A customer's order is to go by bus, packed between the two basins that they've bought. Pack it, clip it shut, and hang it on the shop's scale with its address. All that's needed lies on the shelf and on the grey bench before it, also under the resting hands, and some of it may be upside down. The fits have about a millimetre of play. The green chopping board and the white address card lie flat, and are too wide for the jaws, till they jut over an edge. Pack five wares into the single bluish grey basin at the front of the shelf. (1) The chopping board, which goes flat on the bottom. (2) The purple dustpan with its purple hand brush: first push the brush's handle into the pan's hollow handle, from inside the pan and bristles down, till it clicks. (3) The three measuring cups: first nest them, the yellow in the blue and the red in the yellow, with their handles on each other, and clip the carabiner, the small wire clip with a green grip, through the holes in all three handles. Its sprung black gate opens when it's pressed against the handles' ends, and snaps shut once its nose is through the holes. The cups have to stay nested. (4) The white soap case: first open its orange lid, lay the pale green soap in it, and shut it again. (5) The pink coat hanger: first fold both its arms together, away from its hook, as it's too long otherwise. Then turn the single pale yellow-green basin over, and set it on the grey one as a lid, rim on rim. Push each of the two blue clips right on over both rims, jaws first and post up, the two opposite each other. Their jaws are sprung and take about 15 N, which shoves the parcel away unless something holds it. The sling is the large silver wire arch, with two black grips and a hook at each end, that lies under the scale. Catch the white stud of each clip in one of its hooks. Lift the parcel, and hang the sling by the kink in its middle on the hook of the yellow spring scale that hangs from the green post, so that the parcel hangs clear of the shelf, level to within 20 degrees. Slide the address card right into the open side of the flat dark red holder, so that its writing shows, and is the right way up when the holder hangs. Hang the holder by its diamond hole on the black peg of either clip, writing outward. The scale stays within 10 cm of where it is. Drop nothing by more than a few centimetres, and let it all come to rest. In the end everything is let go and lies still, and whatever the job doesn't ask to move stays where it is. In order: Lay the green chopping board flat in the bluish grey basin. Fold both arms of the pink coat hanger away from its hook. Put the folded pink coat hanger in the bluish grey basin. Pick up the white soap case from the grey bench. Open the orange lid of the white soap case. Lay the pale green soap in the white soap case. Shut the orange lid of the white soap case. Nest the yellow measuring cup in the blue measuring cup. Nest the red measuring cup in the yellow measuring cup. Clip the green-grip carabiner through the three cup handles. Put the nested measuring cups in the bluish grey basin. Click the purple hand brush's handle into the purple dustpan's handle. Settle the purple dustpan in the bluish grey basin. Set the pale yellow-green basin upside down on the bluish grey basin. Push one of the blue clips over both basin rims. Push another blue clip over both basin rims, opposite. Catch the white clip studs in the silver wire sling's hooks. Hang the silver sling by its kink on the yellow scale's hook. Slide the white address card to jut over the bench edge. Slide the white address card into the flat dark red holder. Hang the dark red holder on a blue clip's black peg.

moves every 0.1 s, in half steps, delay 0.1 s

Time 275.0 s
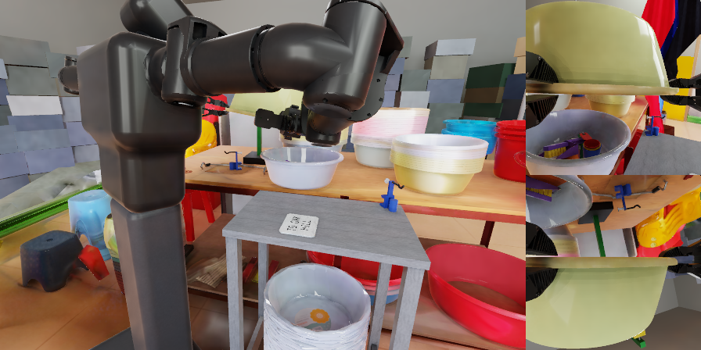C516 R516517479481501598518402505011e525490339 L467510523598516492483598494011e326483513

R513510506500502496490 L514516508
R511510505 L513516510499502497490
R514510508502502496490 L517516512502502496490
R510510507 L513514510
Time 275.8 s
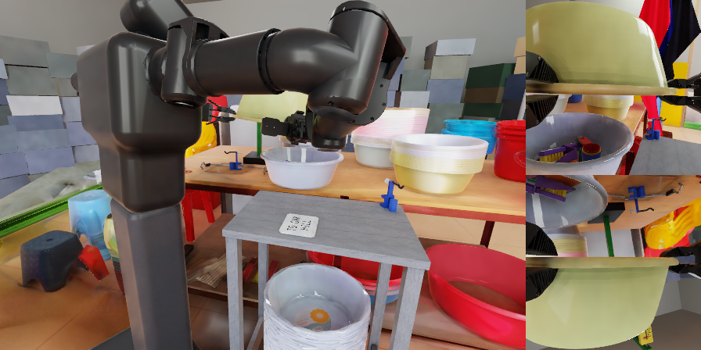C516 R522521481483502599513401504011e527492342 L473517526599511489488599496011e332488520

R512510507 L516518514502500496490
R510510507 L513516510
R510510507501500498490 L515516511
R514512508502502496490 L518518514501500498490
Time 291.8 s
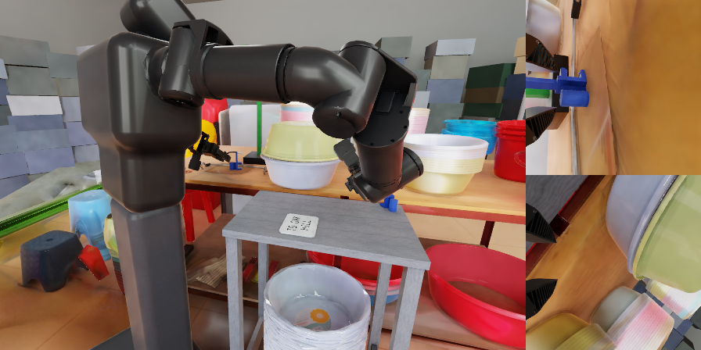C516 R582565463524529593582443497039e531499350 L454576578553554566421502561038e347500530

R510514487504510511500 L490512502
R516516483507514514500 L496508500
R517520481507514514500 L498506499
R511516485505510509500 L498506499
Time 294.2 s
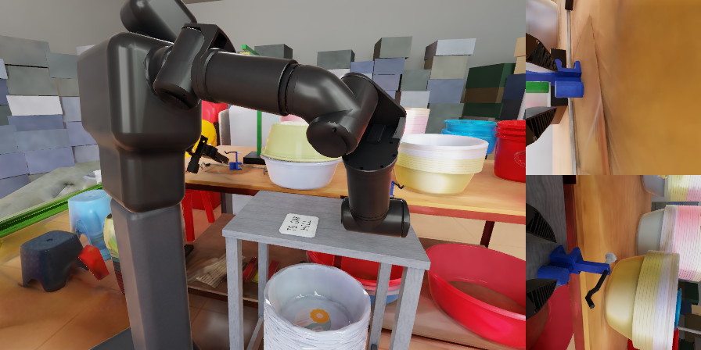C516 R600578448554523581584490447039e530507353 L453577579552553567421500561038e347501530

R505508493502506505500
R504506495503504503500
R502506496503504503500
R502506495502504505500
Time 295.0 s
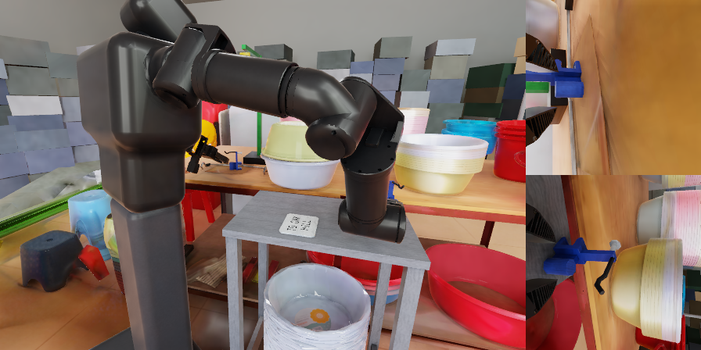C516 R602579446558524578581496441039e530508353 L453577579552553567421500561038e347501530

R503506497502504505500
R503506497502504505500
R502504496
R502504496501502503500
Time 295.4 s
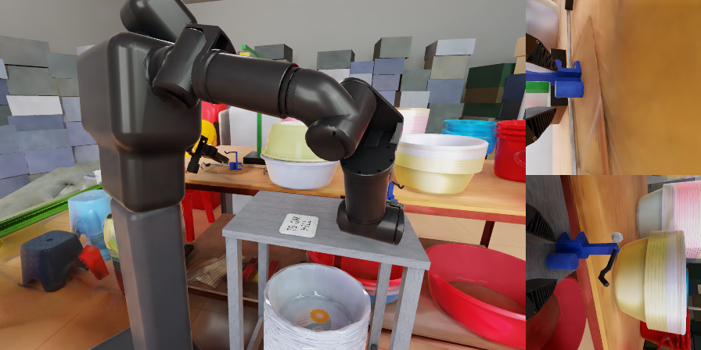C516 R603580445559524577579499439039e530509354 L453577579552553567421500561038e347501530

R501504498
hold
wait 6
R507502510 L505506509
R514506517 L512512516
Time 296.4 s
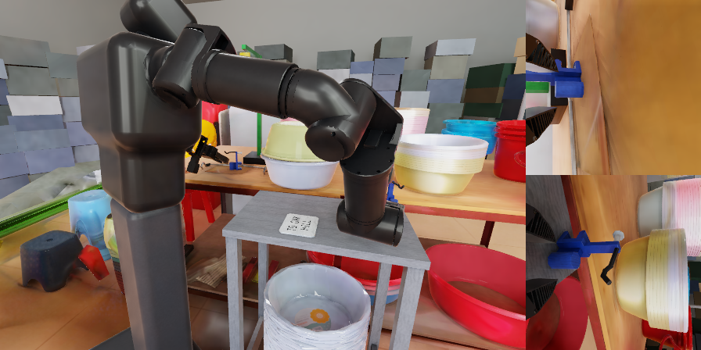C516 R603581445560525576579500438039e530509355 L453578579552553567421500561038e348502530

R519504521 L514516522
R520504520 L514514522
R515500515 L508510517
R515500515 L509510515
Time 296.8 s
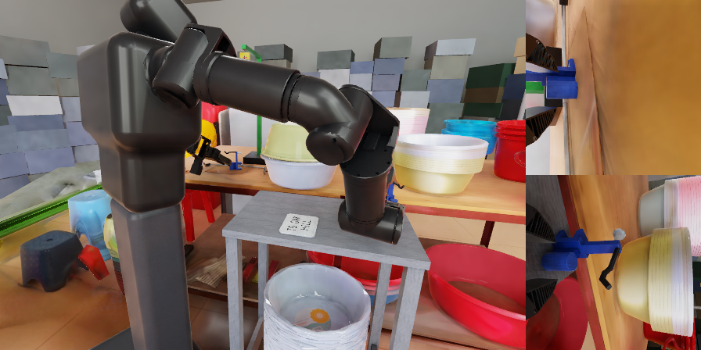C516 R606583449560525576579500439039e531512358 L456581583552553567421500561038e351503531

R520502520 L512512518
R513500515 L510508513
R514498513 L509506515
R516502514 L511508516
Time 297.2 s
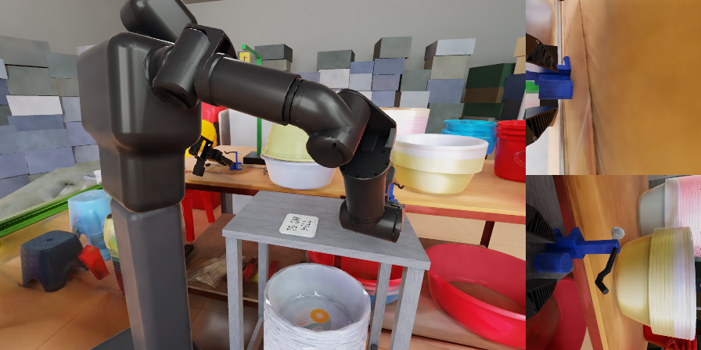C516 R609584452560525576579500438039e531513362 L458583585552553567421500561038e353505532

R513500515 L509506515
R508498506501500498462 L505502509500502500462
R504498500501502498462 L503500503500502500462
R503498499500500500473 L501498503500500500472
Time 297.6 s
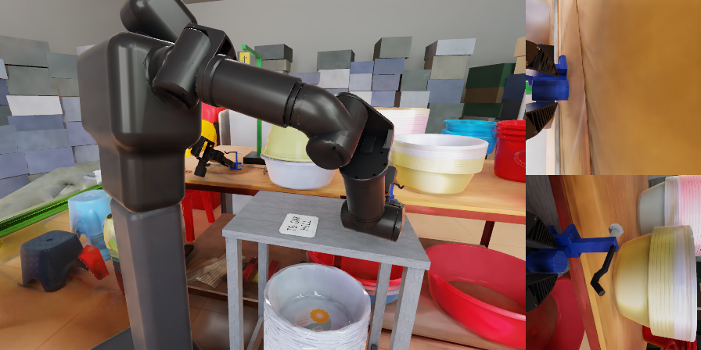C516 R610584454560524576579500438024e532514364 L459584587552553567421500562023e355505533

R502498501500500500478 L501498503500500500477
R502500501500500500478 L501498503500500500477
R501500498500500500478 L499498502500500500477
R501486498 L499486502
R501474498 L501474503
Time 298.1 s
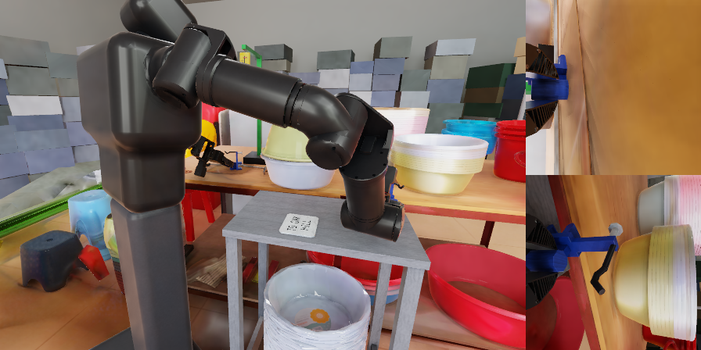C516 R610584454560525576579500438024e532514363 L459584586552554566421500562023e355505533

R504466502 L502464505
R501474503 L502468505
R502472501 L500468504
R503470499 L500466504
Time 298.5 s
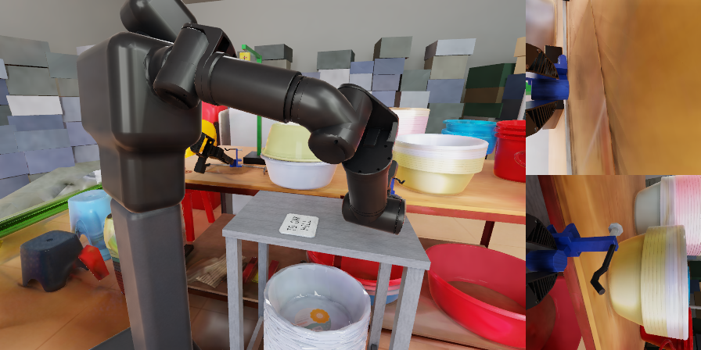C516 R610579454560525576579500438024e532510360 L459579586552554566421500562023e353503532

R504464500 L502460505
R501472503 L502470505
R503482503 L502482505
R502492501 L500490504
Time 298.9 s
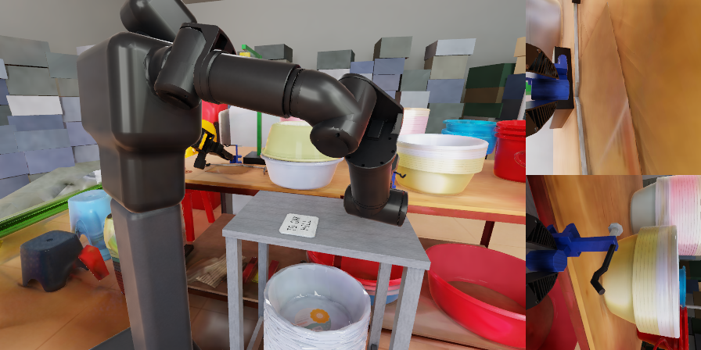C516 R610574454560525576579500438024e532508358 L459575587552554566421500562023e352502532

R503494499 L500492504
R502494501 L500492504
R502494501 L501496503
R502494501
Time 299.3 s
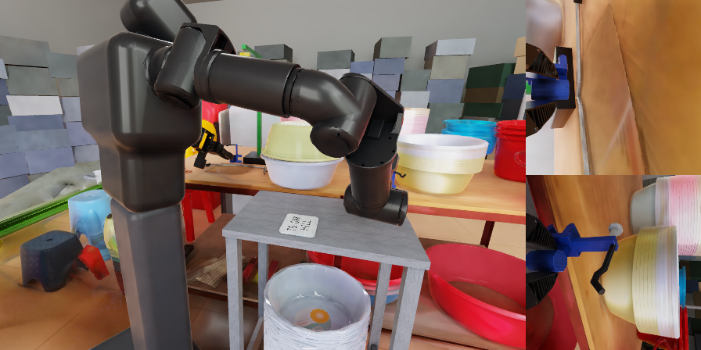C516 R610574454560525576579500438024e532508358 L459574587552553566421500562023e352501532

R504494502
R504494500
R503496499
hold
hold
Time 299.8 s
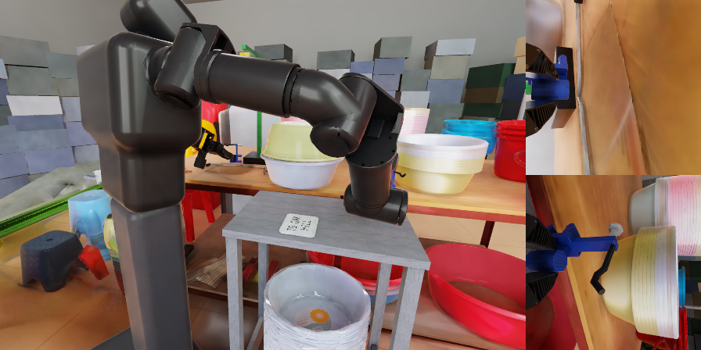C516 R610574454560525576579500438024e532508358 L459574587552553567421500562023e352501532

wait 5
R497496512500494500490 L510496498500506500490
R494492524500488500490 L519492495500512500490
R494490528501486498490 L523486497500514500490
R494490528501488498490 L523488497500514500490
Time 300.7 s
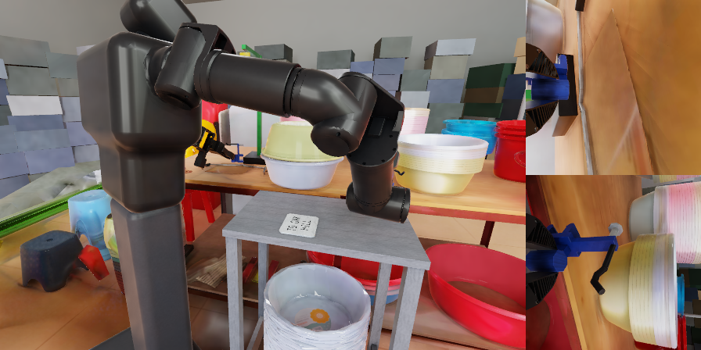C516 R609572458554524580583500444024e533507359 L462573586557554562426500567023e352501532

R492492527500488500490 L522486499503514499490
R492490529502486501490 L523488497503514499490
R492490527502486501490 L524490495500514500490
R492492527500488500490 L527490494500516500490
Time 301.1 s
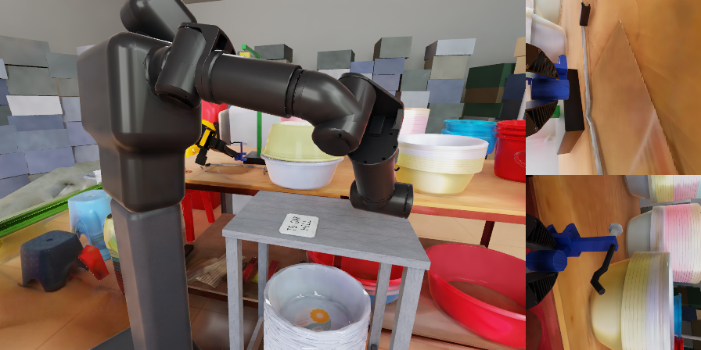C516 R607571463546524586588500453024e533508362 L467571585563553556433500575023e352500533

R494490528500488500490 L526486496500516500490
R492490529500486500490 L524488495500514500490
R497494516501492498490 L516490498501508498490
R497494516501494498490 L517494496500508500490
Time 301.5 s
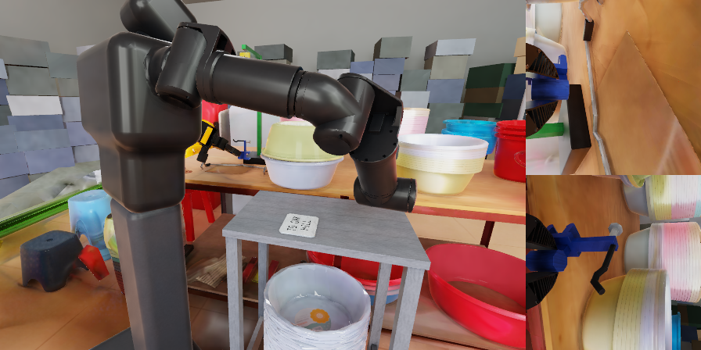C516 R606569468539523589592500460024e534508364 L471568585568553550441500580023e354499534

R490494522500490500490 L522492494500514500490
R490490528500486500490 L527486494501516498490
R492488529500486500490 L523488497500514500490
R492490527500488500490 L524490495500514500490
